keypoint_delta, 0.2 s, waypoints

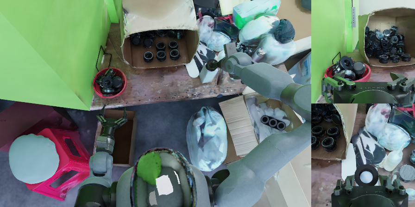R 297 1083 603, -11 87 49, 98 1 22, 57. L -215 1101 375, 11 24 97, 99 0 -11, 103. Camera 1257, -1 94 33, 100 1 0

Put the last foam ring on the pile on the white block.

R500500502541499509461499491
